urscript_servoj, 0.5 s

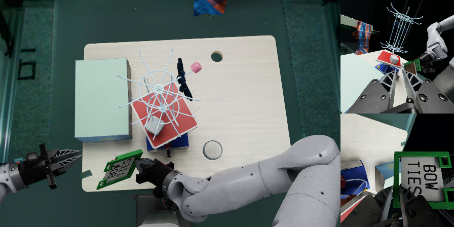R joints -39 -52 -36 -112 -80 37 22, 234 60 196, 49 69 -54, -27 71 65, 12. L joints 118 -18 -68 -88 -67 -25 -60, 248 224 277, 34 -92 -22, -85 -40 36, 14. Camera 149 -38 1163, 23 -1 -97, -5 -100 0
servoj([-0.6826, -0.9130, -0.6272, -1.9633, -1.4046, 0.6466, 0.3854]) # right
rq_move(216) # right
servoj([2.0630, -0.3178, -1.1905, -1.5382, -1.1681, -0.4339, -1.0389]) # left
rq_move(210) # left

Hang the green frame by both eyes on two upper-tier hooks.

servoj([-0.7184, -0.7445, -0.6567, -2.0316, -1.4178, 0.7394, 0.2076]) # right
rq_move(255) # right
servoj([2.0690, -0.3142, -1.2369, -1.6317, -1.1754, -0.4128, -1.0196]) # left
rq_move(211) # left
